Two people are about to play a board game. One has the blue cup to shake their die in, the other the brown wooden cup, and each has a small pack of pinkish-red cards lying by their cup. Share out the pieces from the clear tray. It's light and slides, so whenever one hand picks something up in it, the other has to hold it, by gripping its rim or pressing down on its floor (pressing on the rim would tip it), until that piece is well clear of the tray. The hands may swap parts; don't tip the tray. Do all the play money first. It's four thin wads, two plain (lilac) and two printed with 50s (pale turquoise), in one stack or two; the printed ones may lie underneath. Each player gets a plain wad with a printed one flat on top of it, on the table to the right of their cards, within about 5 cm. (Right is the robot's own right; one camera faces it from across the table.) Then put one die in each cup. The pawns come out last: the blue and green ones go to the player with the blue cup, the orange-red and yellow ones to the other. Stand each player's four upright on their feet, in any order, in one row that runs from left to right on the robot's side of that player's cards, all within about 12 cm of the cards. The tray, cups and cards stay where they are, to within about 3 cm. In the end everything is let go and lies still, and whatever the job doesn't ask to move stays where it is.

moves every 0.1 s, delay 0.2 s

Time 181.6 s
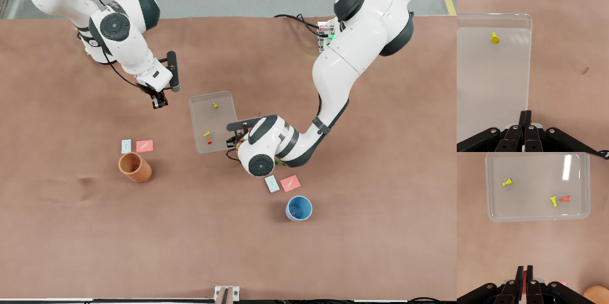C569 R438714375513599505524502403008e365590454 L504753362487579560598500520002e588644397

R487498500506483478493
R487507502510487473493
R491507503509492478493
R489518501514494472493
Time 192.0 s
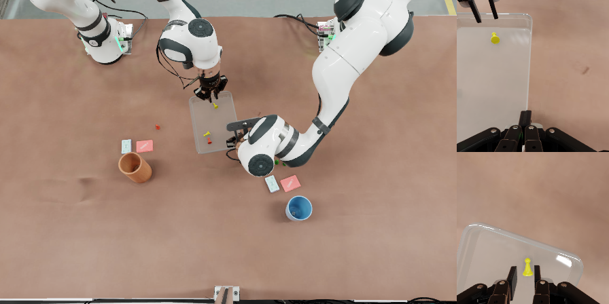C569 R477747399502600496586500552025e392604434 L504753362488579560598500520002e588644397

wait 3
R500506501
R499512501501500501500
R499518501502500502500
R499523500502500502500
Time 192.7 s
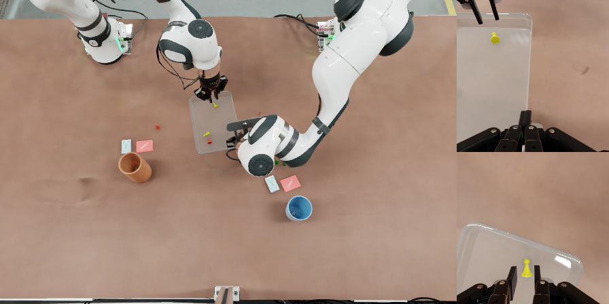C569 R477748399502600497585500552025e393604434 L504753362488579560598500520002e588644397

R500523498
R501522496501501502500
R501517496
R501512496
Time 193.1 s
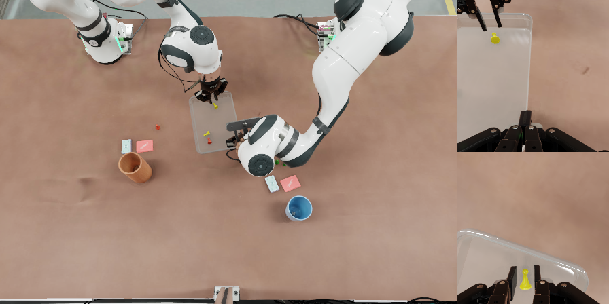C569 R477754400501600500585499552025e395607431 L504753362488579560598500520002e588644397

R501507496
R501503497
R500501497
R500501497
